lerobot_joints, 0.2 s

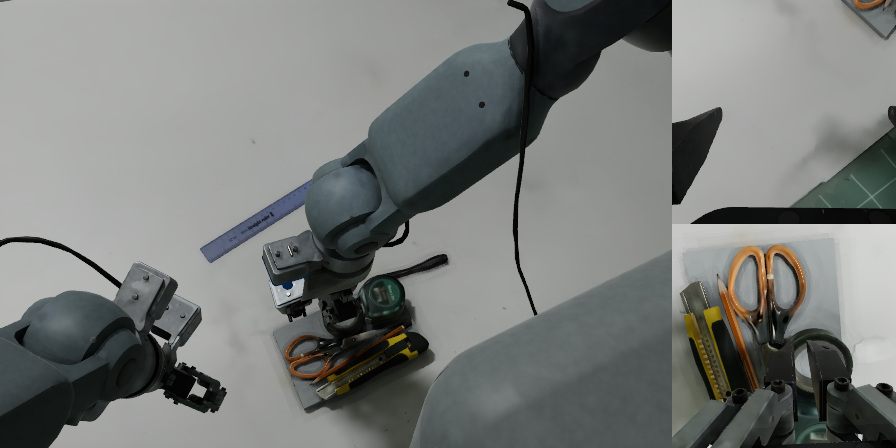R joints 8 88 -104 69 75 -36 -6, 385 37 65, 1 9 -100, 100 -9 0, 10. L joints -18 -29 101 -105 -70 31 -2, 357 240 174, 15 -21 -97, -80 -60 0, 101. Camera 2 215 1124, 42 -21 -88, -44 -90 0
{"right_j1.pos": 8.4, "right_j2.pos": 87.6, "right_j3.pos": -104.0, "right_j4.pos": 68.7, "right_j5.pos": 74.8, "right_j6.pos": -36.0, "right_j7.pos": -6.3, "right_grip.pos": 10, "left_j1.pos": -18.4, "left_j2.pos": -29.3, "left_j3.pos": 100.5, "left_j4.pos": -104.8, "left_j5.pos": -70.1, "left_j6.pos": 30.6, "left_j7.pos": -2.0, "left_grip.pos": 99}

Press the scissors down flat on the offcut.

{"right_j1.pos": 7.2, "right_j2.pos": 86.7, "right_j3.pos": -102.7, "right_j4.pos": 70.9, "right_j5.pos": 74.9, "right_j6.pos": -33.3, "right_j7.pos": -3.7, "right_grip.pos": 3, "left_j1.pos": -18.4, "left_j2.pos": -29.3, "left_j3.pos": 100.5, "left_j4.pos": -104.8, "left_j5.pos": -70.1, "left_j6.pos": 30.6, "left_j7.pos": -2.0, "left_grip.pos": 100}
